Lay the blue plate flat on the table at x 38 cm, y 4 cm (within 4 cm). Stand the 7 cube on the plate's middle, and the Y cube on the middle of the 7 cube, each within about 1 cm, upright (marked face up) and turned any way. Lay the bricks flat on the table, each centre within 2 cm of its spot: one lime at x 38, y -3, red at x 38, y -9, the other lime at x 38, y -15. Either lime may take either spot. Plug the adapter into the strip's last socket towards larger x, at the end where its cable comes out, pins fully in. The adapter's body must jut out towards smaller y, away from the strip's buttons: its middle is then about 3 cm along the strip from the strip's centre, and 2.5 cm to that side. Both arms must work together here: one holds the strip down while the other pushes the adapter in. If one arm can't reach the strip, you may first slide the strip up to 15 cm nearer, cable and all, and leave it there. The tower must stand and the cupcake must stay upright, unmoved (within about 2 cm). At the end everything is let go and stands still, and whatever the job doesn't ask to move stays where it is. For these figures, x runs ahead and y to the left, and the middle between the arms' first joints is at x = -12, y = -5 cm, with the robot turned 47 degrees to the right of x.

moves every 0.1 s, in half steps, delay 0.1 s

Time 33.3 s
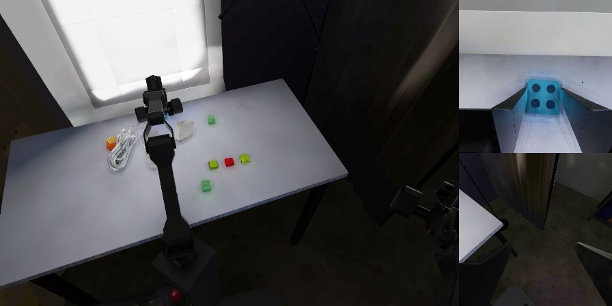C551 R622649326544565562583497444086 L424716476480583552594500535041

L500502500500500500495
L500492500500500500505
L499482498
L505470497
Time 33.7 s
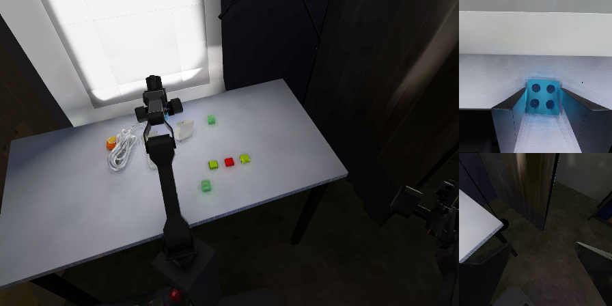C551 R622649326544565562583497444086 L424715476481583552594500535041

L509464495
L531450481
L549442469500504500500
L558436459
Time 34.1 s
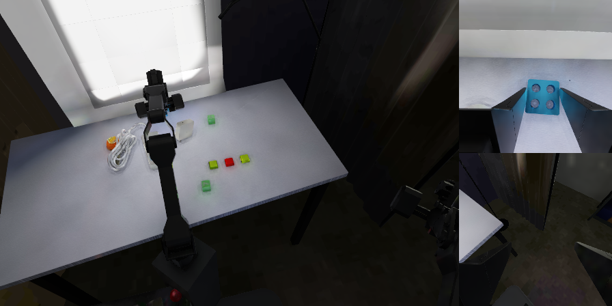C551 R622649326544565562583497444086 L430705473481583552594500535041

L557438458500504500500
L553438451
L552438449499502498500
L550440445497504499500
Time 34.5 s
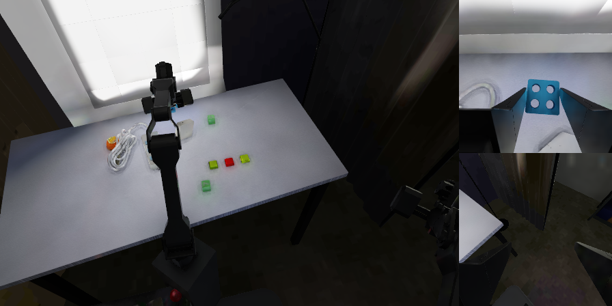C551 R622649326544565562583497444086 L441692464482583553595500532041

L549440444
L546438438500504500500
L545438437
L526464461
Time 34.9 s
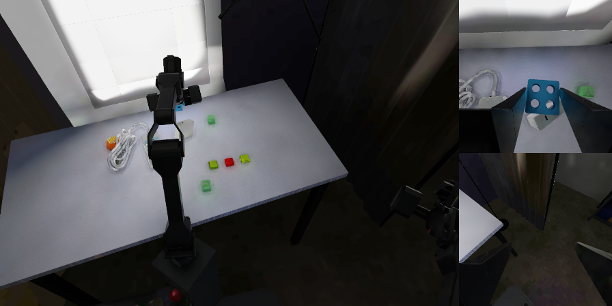C551 R622649326544565562583497444086 L450680452484583553596500529041

L508488486
hold
hold
hold
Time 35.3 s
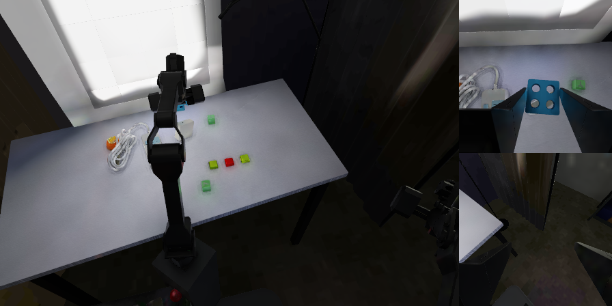C551 R622649326544565562583497444086 L452678450484583553595500530041

hold
L501502497
L507504492
L514512483
L520518473500502500500
L525526462
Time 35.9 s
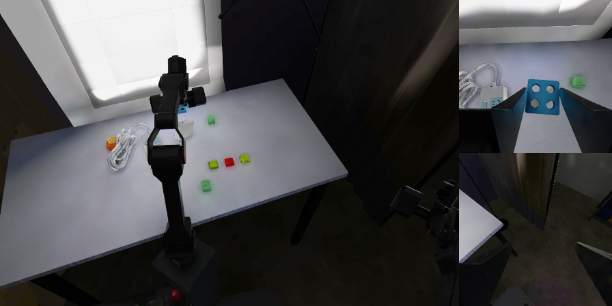C551 R622649326544565562583497444086 L454680447484584552596500529041

L527530453500504500500
L530534447
L530542438500504500500
L530544434
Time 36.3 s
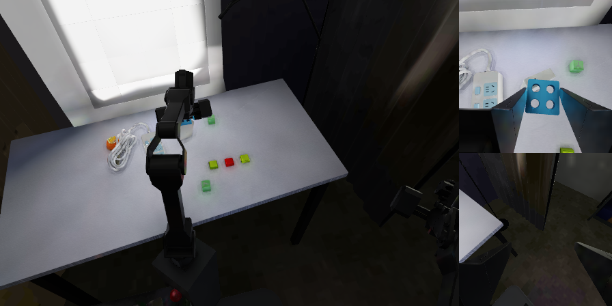C551 R622649326544565562583497444086 L460687436485584553596500527041

L527548428500502500500
L526550427500502500500
L523552426500504500500
L518550429
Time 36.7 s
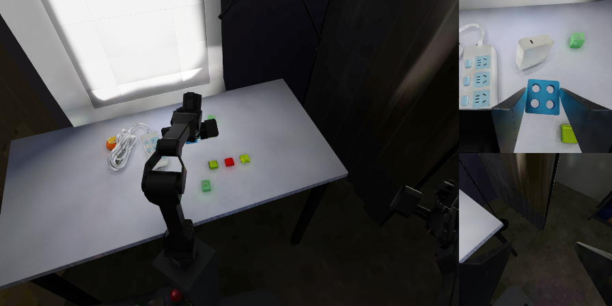C551 R622649326544565562583497444086 L465696423486584553597500525041

L514548433
L510542440500502500500
L509536450
L505526463
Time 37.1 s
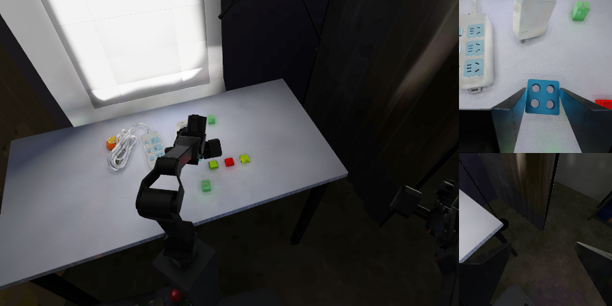C551 R622649326544565562583497444086 L468705410487584553597500524041

L503514480
L501506490
hold
hold
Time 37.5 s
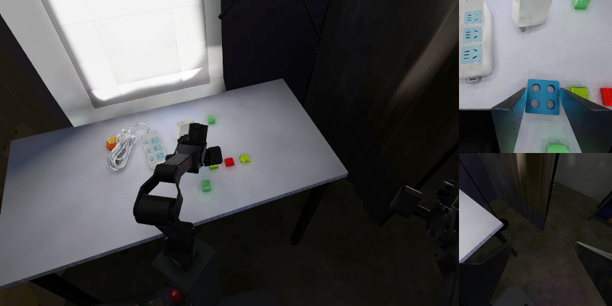C551 R622649326544565562583497444086 L468707406487584553597501523041

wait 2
L501520502
L499556503
L498564501
L498536501
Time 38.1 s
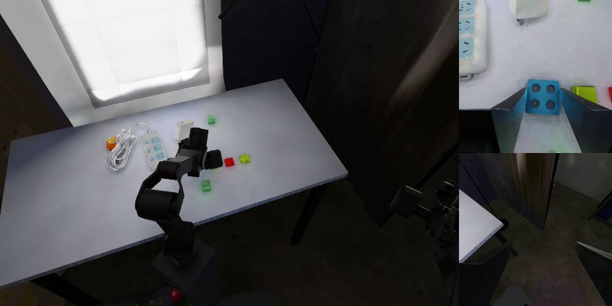C551 R622649326544565562583497444086 L468715407487584553597500523041

L500508500
hold
hold
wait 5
L500502500500502500517
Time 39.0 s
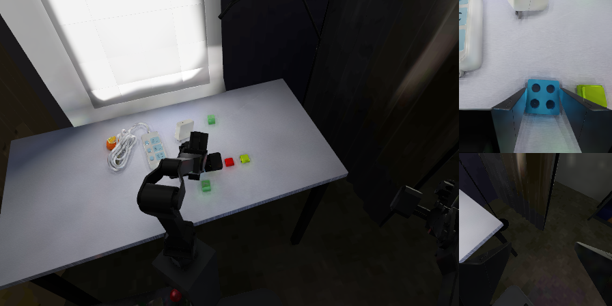C551 R622649326544565562583497444086 L468716407487583554597500523041

L500502500500502500517
L500500500500500500510
L500494504
L501488502
